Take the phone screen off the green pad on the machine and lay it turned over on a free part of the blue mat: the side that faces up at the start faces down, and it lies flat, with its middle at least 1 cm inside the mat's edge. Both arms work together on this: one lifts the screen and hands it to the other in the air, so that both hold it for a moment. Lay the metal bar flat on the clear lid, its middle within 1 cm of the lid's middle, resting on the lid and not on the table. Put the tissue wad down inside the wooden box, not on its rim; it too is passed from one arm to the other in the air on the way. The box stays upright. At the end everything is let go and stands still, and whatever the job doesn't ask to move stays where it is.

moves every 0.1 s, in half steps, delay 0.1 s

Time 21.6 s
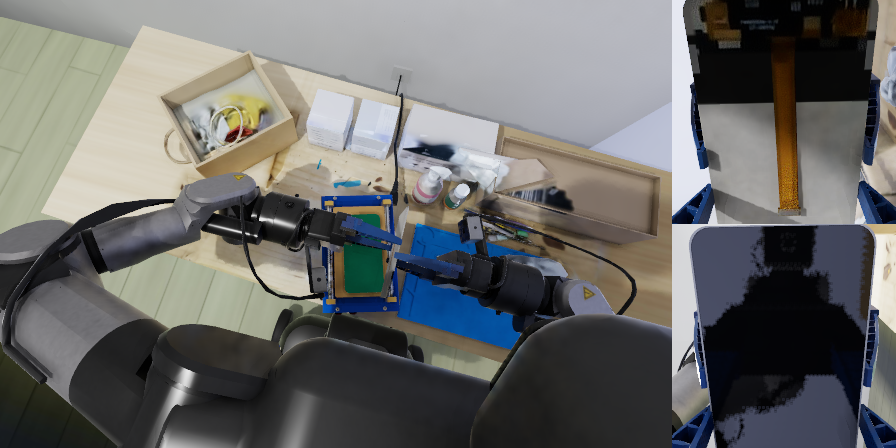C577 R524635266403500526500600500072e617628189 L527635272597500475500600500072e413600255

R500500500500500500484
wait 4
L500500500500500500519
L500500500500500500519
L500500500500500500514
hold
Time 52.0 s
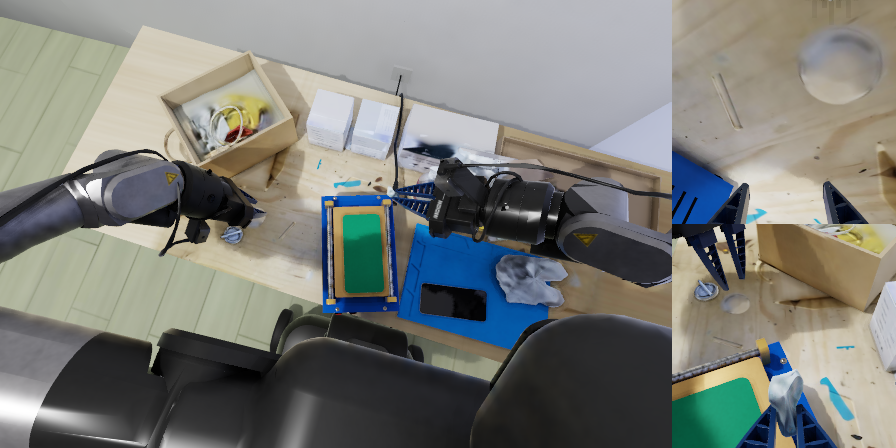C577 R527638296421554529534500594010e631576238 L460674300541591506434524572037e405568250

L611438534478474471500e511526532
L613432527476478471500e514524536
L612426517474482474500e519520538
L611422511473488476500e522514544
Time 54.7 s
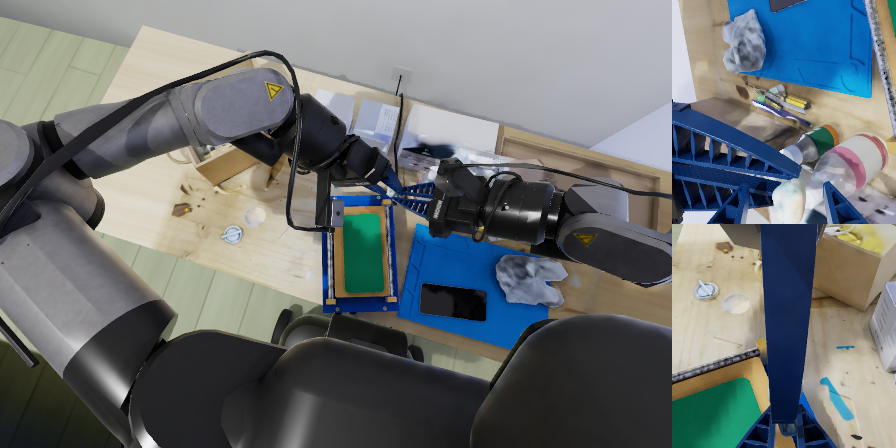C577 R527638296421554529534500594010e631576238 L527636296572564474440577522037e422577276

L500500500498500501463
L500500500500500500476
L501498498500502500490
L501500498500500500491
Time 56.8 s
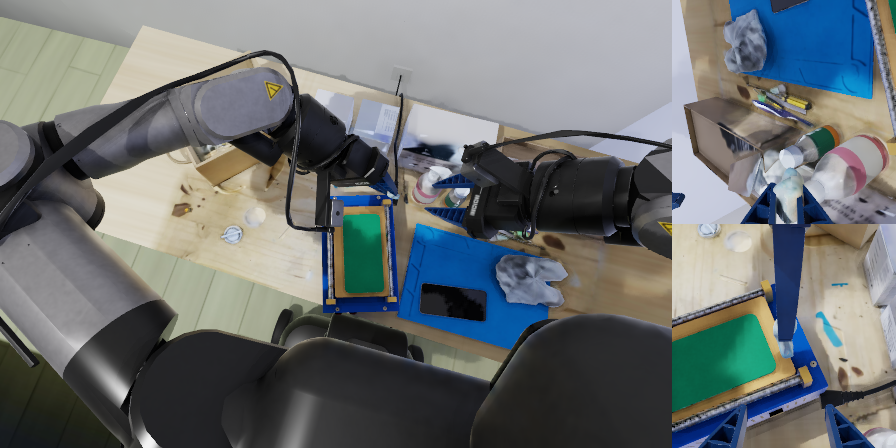C577 R541626291438575522534501594040e632557234 L527636296572564474440577521009e422577276

R506490498
hold
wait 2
L494504510505502503492e500500500
L476516534514502506492e498500499
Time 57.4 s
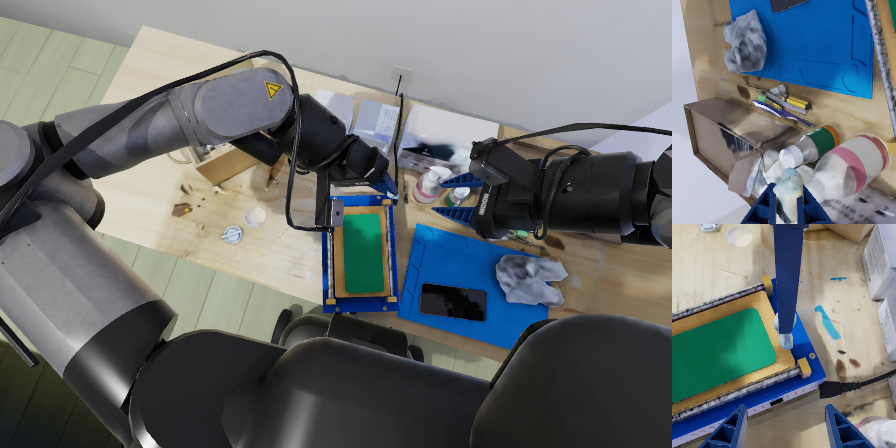C577 R542624290439576522534500594040e632555232 L526636296572564474440577522009e422577276

L450530568528502511492e492500492
L417544597540504516492e486502487
L385552619546506525492e483502484
L353558630549506534492e483502482
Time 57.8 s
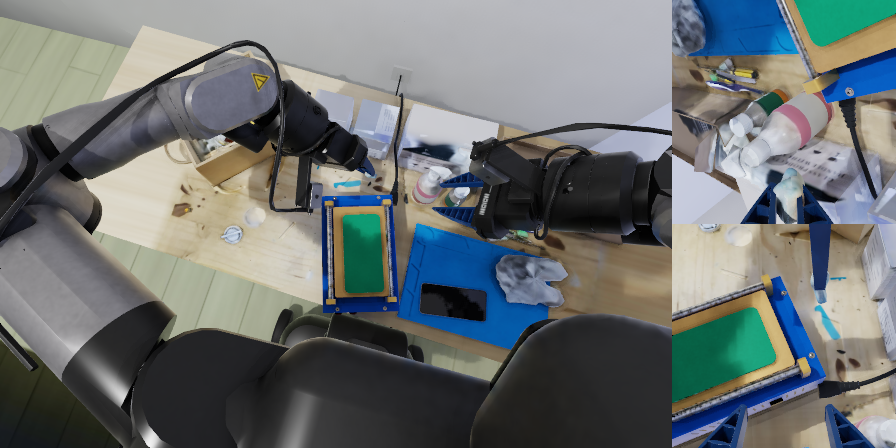C577 R542624290439576522534500594040e632555232 L514643311565575487434563541009e421577275

L324554631549506543492e480500479
L298546624545506550492e479498477
L277534609538508554492e482498478
L269522588530508558492e482496478
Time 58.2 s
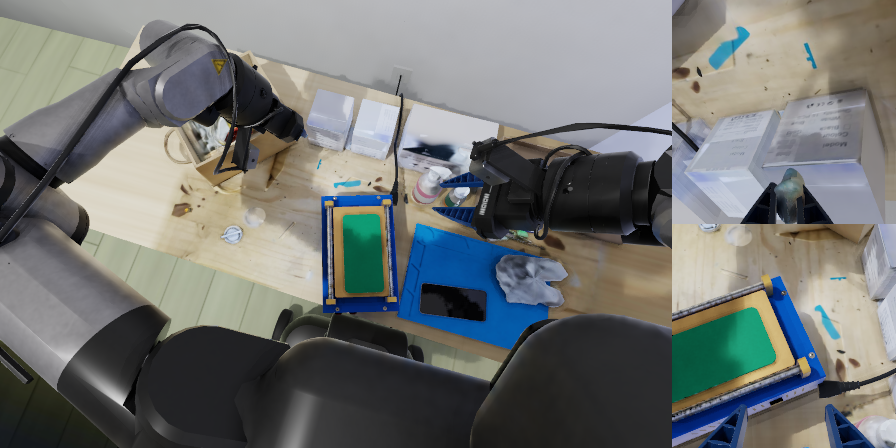C577 R542624290439576522534500594040e632555232 L477654337537592513425522562009e417577271

L271510565522506556492e484496480
L291498541514504552492e486496481
L320492523508502545492e488496485
L366490510503500534492e493496489
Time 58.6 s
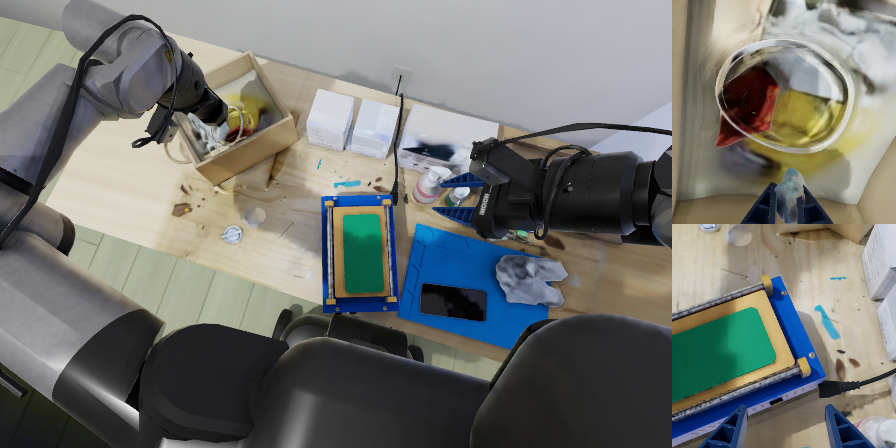C577 R542624290439576522534500594040e632555232 L433655349501597526428482567009e414577267

L418492504501498518492e496498495
L469494500500500506492e497498497
L491498498
hold
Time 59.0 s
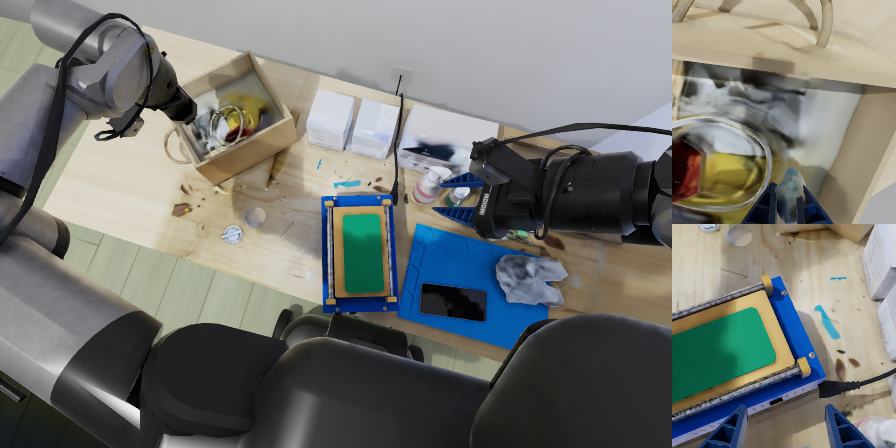C577 R542624290439576522534500594040e632555232 L419654350489596527431473567009e413577266

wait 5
L499544502e505522505
L499626502e516564512
L502654491e520576513
L502590485e512544505
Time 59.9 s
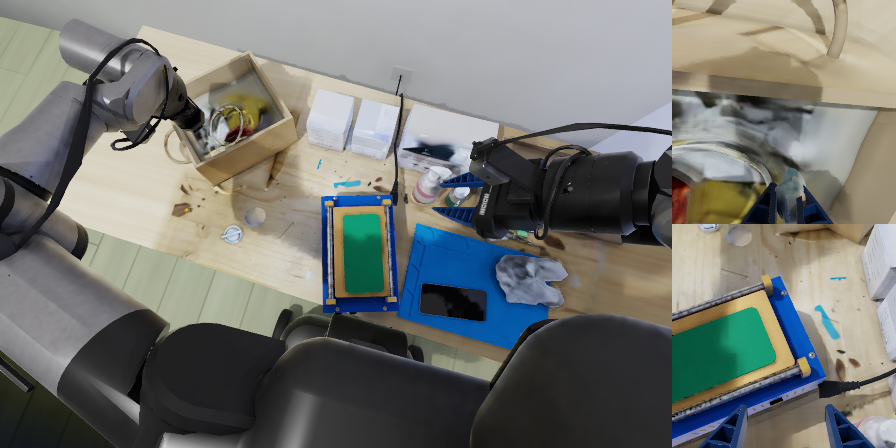C577 R542624290439576522534500594040e632555232 L418668351489595528431473567009e415582267

L499520498
L499498504
hold
hold
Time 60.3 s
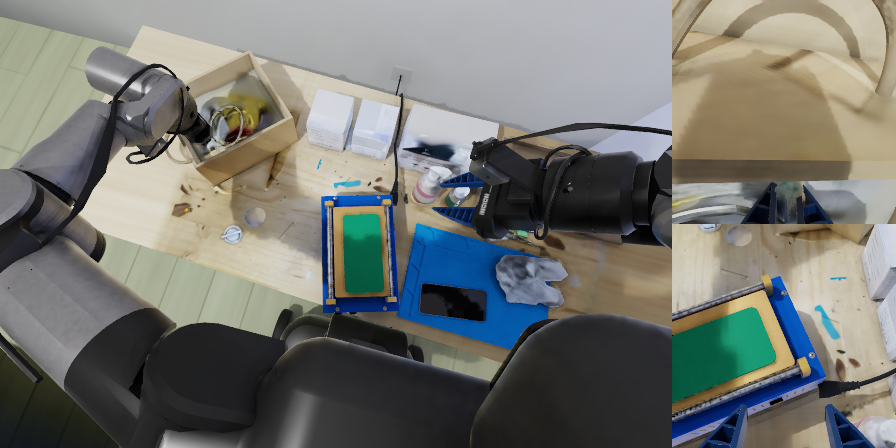C577 R542624290439576522534500594040e632555232 L418675350489596527431473567009e416587268

L502500501500500500522
L502500501500500500522
L502500501500500500516
hold
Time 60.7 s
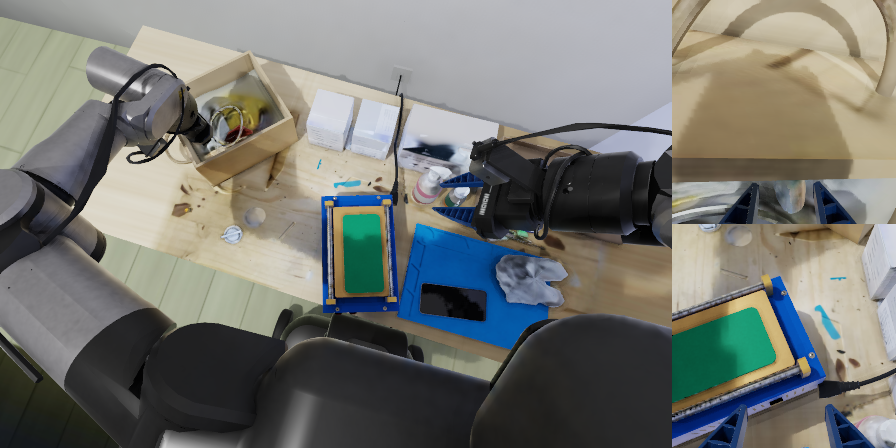C577 R542624290439576522534500594040e632555232 L418675350489596527431473567028e416587268

hold
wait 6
L499460502e493478496
L499388502e482440488
L500364506e479430485
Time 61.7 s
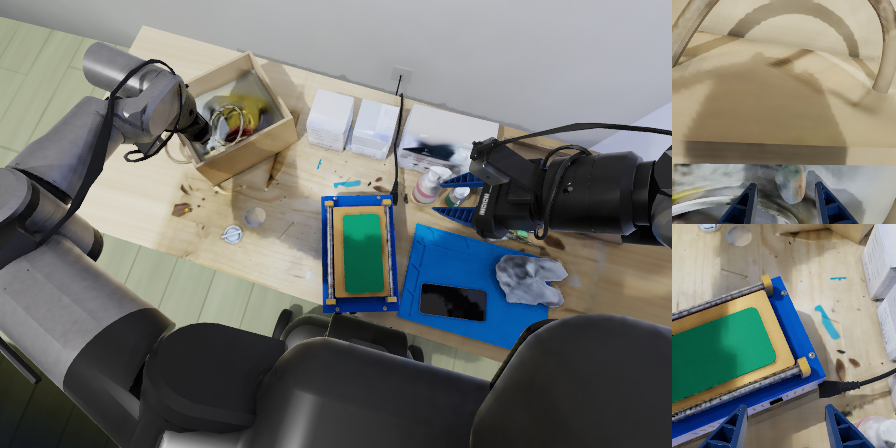C577 R542624290439576522534500594040e632555232 L418670349489596525431474567029e415585268

L502420506e489460491
L502482499
hold
hold
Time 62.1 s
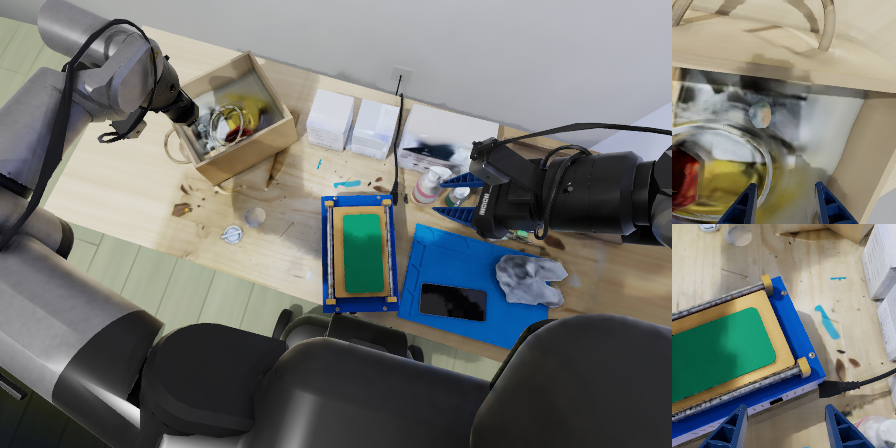C577 R542624290439576522534500594040e632555232 L419656350489596527431473567029e413577266

hold
hold
hold
hold
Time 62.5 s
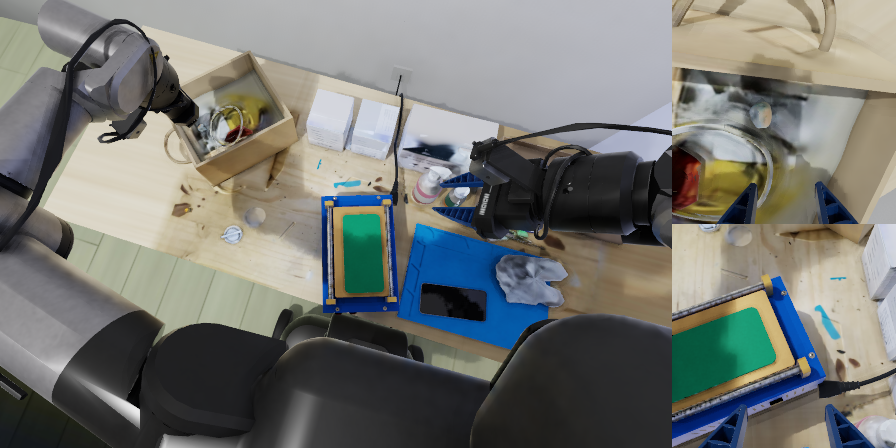C577 R542624290439576522534500594040e632555232 L419656350489596527431473567029e413577266

hold
hold
hold
hold
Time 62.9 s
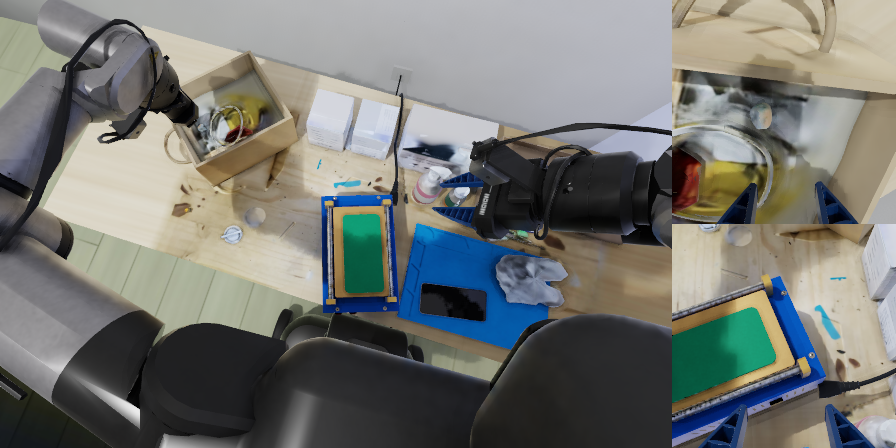C577 R542624290439576522534500594040e632555232 L418656350489596527431473567029e413577266

hold
hold
hold
hold
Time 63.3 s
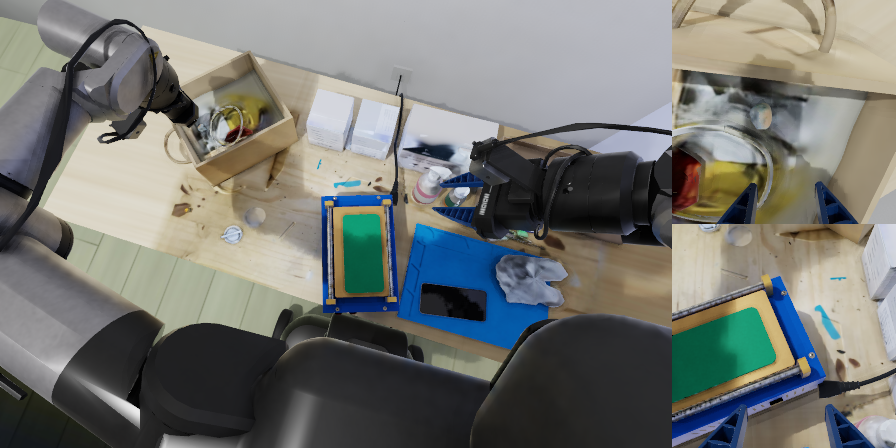C577 R542624290439576522534500594040e632555232 L418656350489596527431473567029e413577266

done
